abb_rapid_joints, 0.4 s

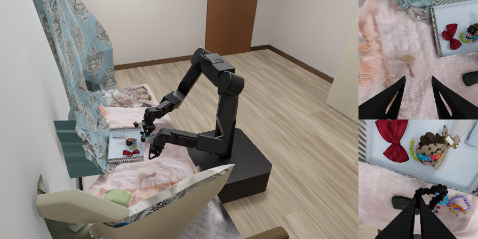R joints -32 5 46 -79 -20 -37 88, 579 -41 87, 21 3 -98, 12 -99 0, 7. L joints 27 -30 -29 90 37 5 -72, 614 222 136, 44 -17 -88, -35 -94 0, 55. Torso joints 185. Base. Camera 847 1422 1220, -27 -78 -56, -95 32 0
T_ROB_R: MoveAbsJ [-31.9,5.0,46.0,-79.0,-19.6,-36.6,88.3], vmax, fine, tool0;
T_ROB_R: g_MoveTo 7.4;
T_ROB_L: MoveAbsJ [26.8,-29.5,-28.9,89.8,37.0,4.7,-72.1], vmax, fine, tool0;
T_ROB_L: g_MoveTo 54.9;
Set_torso [184.6];
Set_base [0.0,0.0,0.0];

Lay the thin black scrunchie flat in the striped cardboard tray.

T_ROB_R: MoveAbsJ [-36.1,13.2,43.8,-76.5,-30.4,-29.1,80.7], vmax, fine, tool0;
T_ROB_R: g_MoveTo 2.6;
T_ROB_L: g_MoveTo 56.2;
